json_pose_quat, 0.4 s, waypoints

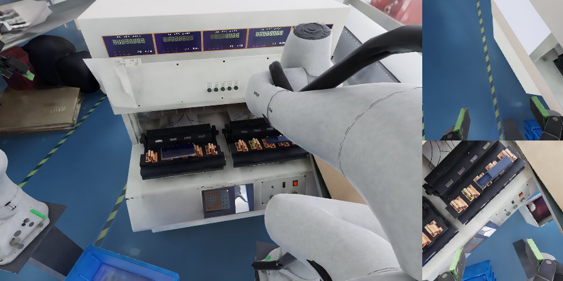R 355 -400 324, 35 -5 -94, -29 -96 -5, 87. L 347 539 405, 48 0 -87, 1 -100 0, 88. Camera -229 -271 772, 71 13 -70, 18 -98 0
{"right": {"position": [0.355, -0.400, 0.324], "rotation": [0.001, 0.973, -0.148, 0.178], "gripper": 0.087}, "left": {"position": [0.347, 0.539, 0.405], "rotation": [0.000, 0.968, 0.006, 0.250], "gripper": 0.088}}

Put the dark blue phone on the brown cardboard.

{"right": {"position": [0.366, -0.262, 0.259], "rotation": [0.001, 0.948, -0.295, 0.121]}}
